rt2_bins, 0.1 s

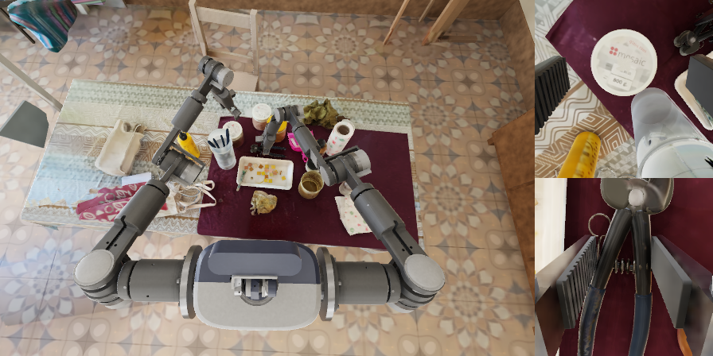R 602 7 36, 2 20 -98, 100 4 3, 37. L 679 146 240, 11 -11 -99, -69 -73 1, 74. Camera 21 -14 1271, 33 0 -94, 1 -100 1

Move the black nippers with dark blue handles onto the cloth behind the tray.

0 127 128 123 128 128 128 255 128 128 128 128 128 128 2
